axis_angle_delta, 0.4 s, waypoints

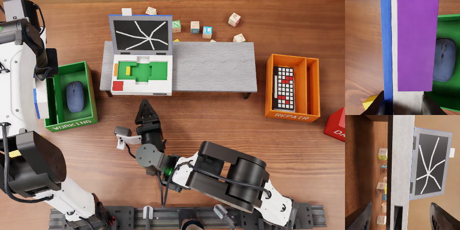R 307 112 108, 98 17 -10, 10 4 99, 56. L 379 393 206, 17 34 -92, 17 -93 -31, 31. Camera 24 27 902, 31 1 -95, -2 -100 -2

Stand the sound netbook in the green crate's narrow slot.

right position: -0.1 -0.1 0.0; rotation: -0.27 -0.34 -0.90 0.3; gripper: 5.6
left position: -0.4 0.4 -1.4; rotation: 0.25 0.93 0.25 3.1; gripper: 0.0
